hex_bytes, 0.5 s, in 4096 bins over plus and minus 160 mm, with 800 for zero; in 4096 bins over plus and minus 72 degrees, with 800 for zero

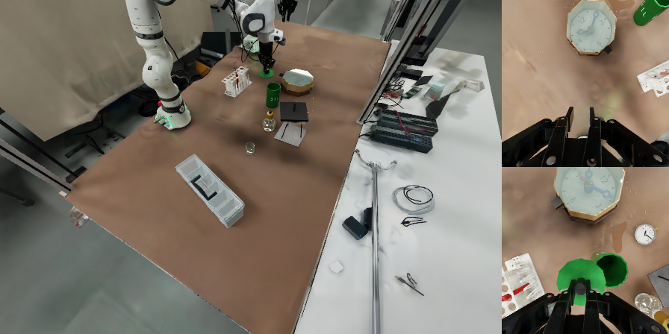R 81 651 1155, 6 100 4, 59 -1 -81, 21. L 218 518 1525, 0 100 0, -89 0 -46, 30. Camera 857, -1 82 57, 100 2 0

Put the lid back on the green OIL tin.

6C0B128217F8883895FF0800800800800800800A75
